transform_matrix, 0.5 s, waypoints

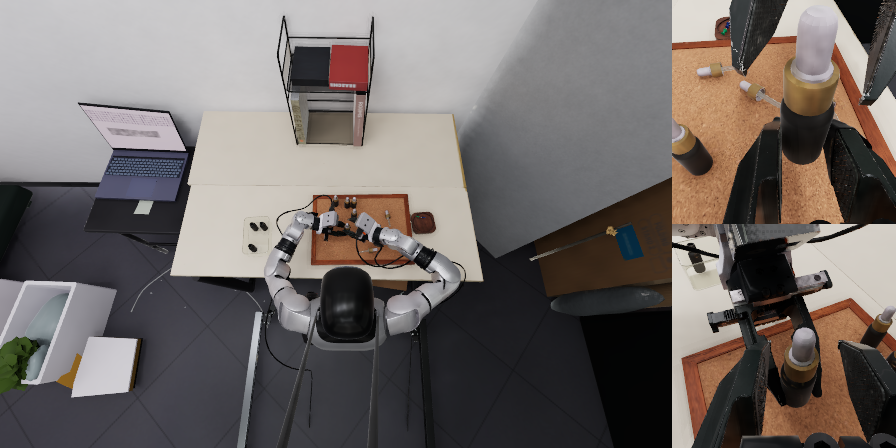R 305 -5 155, 40 83 -39, 90 -43 2, 40. L 304 -1 108, -7 -92 -38, -100 8 1, 22. Camera -28 23 1045, 36 2 -93, 1 -100 -1
right matrix: 0.153 0.903 0.402 0.305 0.363 -0.430 0.827 -0.005 0.919 0.020 -0.393 0.155; gripper: 0.040
left matrix: -0.022 -0.997 -0.072 0.304 -0.375 0.075 -0.924 -0.001 0.927 0.007 -0.376 0.108; gripper: 0.022

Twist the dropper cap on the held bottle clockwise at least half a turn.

right matrix: -0.040 0.998 -0.050 0.305 0.410 0.062 0.910 -0.006 0.911 0.016 -0.411 0.152; gripper: 0.041
left matrix: -0.022 -0.997 -0.074 0.304 -0.375 0.077 -0.924 -0.001 0.927 0.008 -0.376 0.108; gripper: 0.000
